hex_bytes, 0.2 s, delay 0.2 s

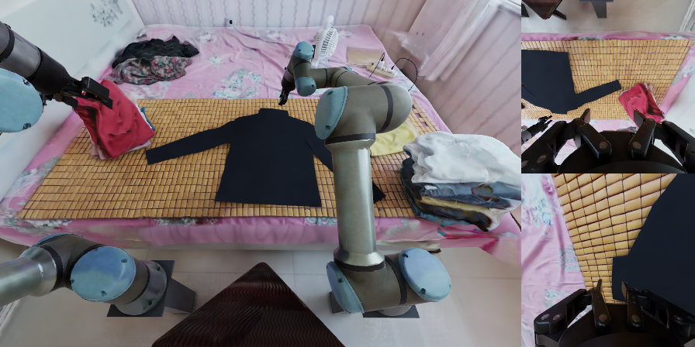R 105 673 972, -20 93 31, -19 27 -94, 44. L -440 344 480, 1 88 47, -100 0 1, 88. Camera 759, 0 81 59, 100 0 0

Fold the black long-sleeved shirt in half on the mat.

7FB7F18B0800800800804800800800800800800000
